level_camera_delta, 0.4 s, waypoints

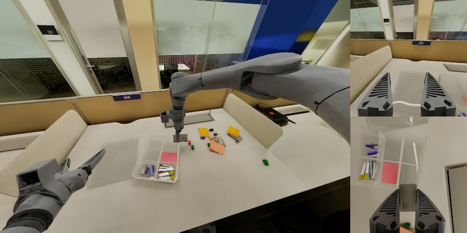R 13 521 434, 0 100 0, -5 0 100, 57. L -385 397 228, -33 39 86, 93 0 36, 119. Base. Camera 631, 0 62 78, 100 0 0

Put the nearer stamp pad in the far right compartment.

R451505500500510501489 L500500500500500500500
